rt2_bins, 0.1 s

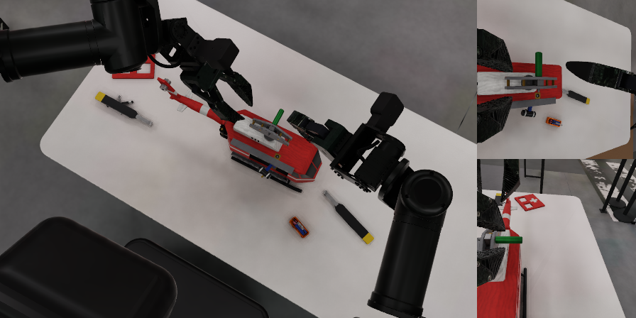R 521 -60 240, 25 69 -68, 2 -71 -70, 22. L 493 47 236, 1 -67 -74, -100 -2 0, 33. Camera 168 -121 1179, 23 13 -97, 49 -87 0

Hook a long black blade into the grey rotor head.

0 128 128 128 128 128 128 193 128 128 128 128 128 128 166
